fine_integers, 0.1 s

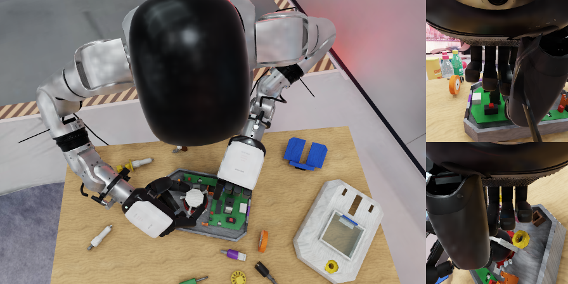R 161 -38 235, -39 77 -51, 89 45 0, 42, tips 6 79 205, -10 175 199, -14 78 131, -32 80 122, -51 87 115. L 141 43 229, -6 -44 -89, -81 55 -22, 14, tips -58 -102 196, -69 -159 185, -50 -79 119, -66 -79 108, -83 -84 96. Camera 295 -6 895, -39 5 -92, 13 99 0
16065,-3787,23524,-11405,-18552,-6492,4213,626,7950,20527,-995,17528,19937,-1424,7813,13076,-3180,7972,12212,-5141,8725,11525,14132,4316,22899,12614,-25302,5516,1419,-5788,-10168,19599,-6937,-15916,18484,-4958,-7905,11888,-6561,-7858,10808,-8338,-8362,9596

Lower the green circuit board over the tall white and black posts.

15927,-3795,23429,-11394,-18539,-6421,2028,629,7936,20521,-995,17569,19936,-1422,7812,13071,-3173,7967,12188,-5141,8725,11524,13884,4541,21913,12635,-25212,5291,0,-5776,-10121,19595,-6926,-15827,18474,-4956,-7904,11886,-6558,-7857,10804,-8333,-8361,9590
